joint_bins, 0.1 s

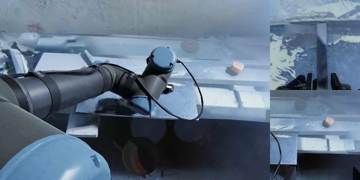R joints -73 -55 -111 -78 82 16, 379 -360 421, 47 -1 -88, -1 -100 1, 88. L joints -115 -112 -110 -37 96 -22, 501 -50 61, 24 0 -97, -4 -100 -1, 33. Camera 73 -2 762, 53 4 -85, 5 -100 -2

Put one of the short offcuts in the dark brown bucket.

128 128 128 128 128 128 255 128 130 129 125 128 128 97
